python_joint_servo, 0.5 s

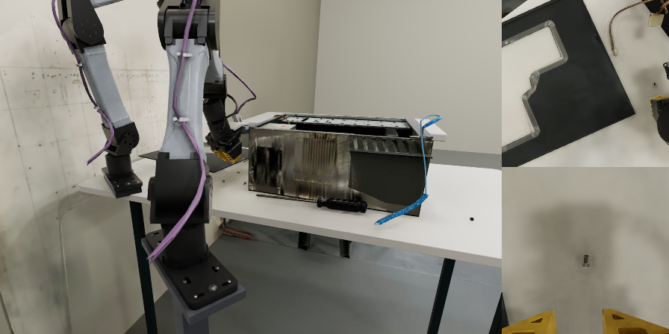R joints 56 120 86 -39 14 39, 293 124 53, 38 10 -92, 25 -97 0, 20. L joints 12 77 99 -84 6 12, 272 272 326, 47 0 -88, -2 -100 -1, 93. Camera -134 -599 289, 54 78 -30, 82 -57 0
right.servo_j([0.971, 2.087, 1.497, -0.673, 0.253, 0.683])
right.gripper.move(0.020)
left.servo_j([0.211, 1.341, 1.723, -1.472, 0.101, 0.210])
left.gripper.move(0.093)

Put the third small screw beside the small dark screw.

right.servo_j([0.962, 2.120, 1.531, -0.687, 0.272, 0.684])
right.gripper.move(0.021)
